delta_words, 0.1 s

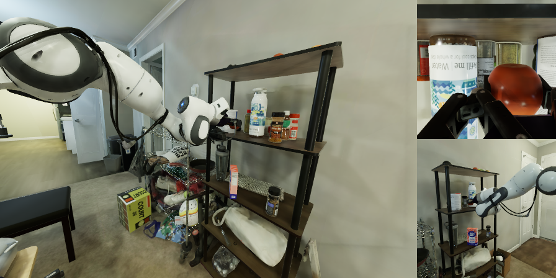R 148 64 744, 70 25 67, -69 1 72, 53. Camera 124, 1 20 98, 100 -5 0

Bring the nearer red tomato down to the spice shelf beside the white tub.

R right 14 down 15 away 21 tipaway 1 ccw 1 tipright 1 close 40
